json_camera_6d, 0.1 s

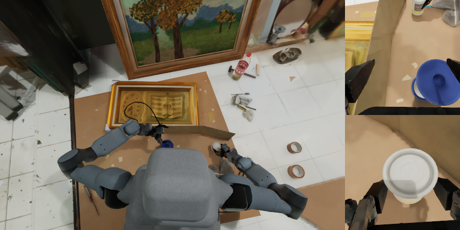R 340 247 1392, -42 -24 87, 79 -57 22, 62. L -26 141 1253, 74 22 63, 4 93 -37, 101. Camera 1446, 0 -37 -93
{"right": {"position": [0.340, 0.247, 1.392], "rotation": [-0.442, -0.785, -0.435, 0.790, -0.570, 0.225], "gripper": 0.062}, "left": {"position": [-0.026, 0.141, 1.253], "rotation": [0.667, -0.299, -0.682, 0.042, 0.930, -0.366], "gripper": 0.101}}

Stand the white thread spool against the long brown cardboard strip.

{"right": {"position": [0.340, 0.247, 1.392], "rotation": [-0.442, -0.785, -0.433, 0.791, -0.569, 0.224], "gripper": 0.021}, "left": {"position": [-0.051, 0.167, 1.254], "rotation": [0.654, -0.315, -0.688, 0.060, 0.928, -0.368], "gripper": 0.101}}
